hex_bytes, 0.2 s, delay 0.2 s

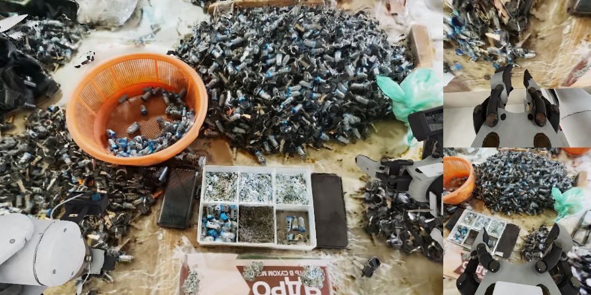R 287 486 218, -24 56 79, 96 2 27, 121. L -235 648 41, 1 100 0, 100 -1 -4, 21. Camera 717, 0 91 41, 100 0 0

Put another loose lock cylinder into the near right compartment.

80080080080080080000080481486F7FB7FE812D43
